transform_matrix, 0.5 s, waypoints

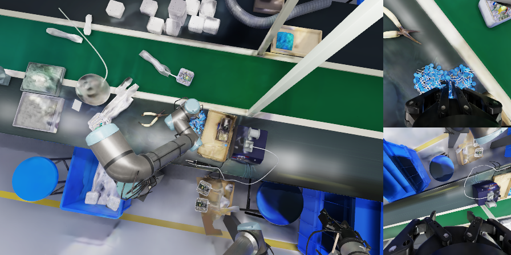R 374 -442 428, 48 1 -87, -1 100 1, 88. L 513 305 31, 1 0 -100, 95 -32 0, 11. Camera 271 163 1338, 14 9 -99, 50 -87 0
right matrix: -0.875 -0.008 0.484 0.374 -0.004 1.000 0.009 -0.442 -0.485 0.005 -0.875 0.428; gripper: 0.088
left matrix: 0.321 0.947 0.005 0.513 0.947 -0.321 0.004 0.305 0.006 0.004 -1.000 0.031; gripper: 0.011

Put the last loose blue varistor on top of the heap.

left matrix: 0.322 0.947 0.004 0.513 0.947 -0.322 0.004 0.303 0.005 0.002 -1.000 0.029; gripper: 0.003
